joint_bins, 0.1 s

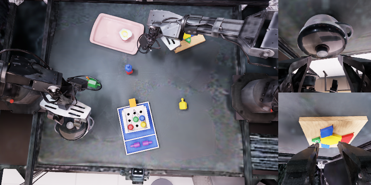R joints -24 31 -5 -23 84 -44, 245 -139 56, 22 -45 -86, 90 44 0, 33. L joints -5 -11 45 -33 64 -64, -132 249 103, -49 12 -87, -25 -97 1, 54. Camera -104 4 708, 15 1 -99, 4 -100 0

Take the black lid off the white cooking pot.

128 128 128 128 128 128 123 127 128 128 128 127 128 202
